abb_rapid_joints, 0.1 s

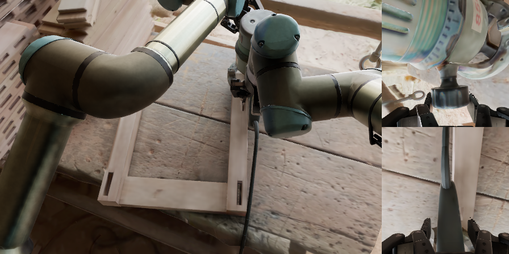R joints 103 -77 113 -144 -94 12, 546 -60 140, 30 1 -95, -2 100 1, 56. L joints 70 -27 36 -105 -138 -12, 806 -56 145, -20 -71 -68, 8 68 -73, 52. Camera 71 -1 768, 50 14 -85, 14 -99 -8
T_ROB_R: MoveAbsJ [103.0,-76.7,112.9,-144.0,-93.9,12.2], vmax, fine, tool0;
T_ROB_R: g_MoveTo 55.9;
T_ROB_L: MoveAbsJ [69.7,-27.2,36.0,-104.6,-137.7,-12.4], vmax, fine, tool0;
T_ROB_L: g_MoveTo 52.1;

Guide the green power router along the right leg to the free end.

T_ROB_R: MoveAbsJ [103.0,-76.7,112.8,-144.0,-93.9,12.2], vmax, fine, tool0;
T_ROB_R: g_MoveTo 55.6;
T_ROB_L: MoveAbsJ [69.7,-27.3,35.9,-104.5,-137.7,-12.4], vmax, fine, tool0;
T_ROB_L: g_MoveTo 12.9;
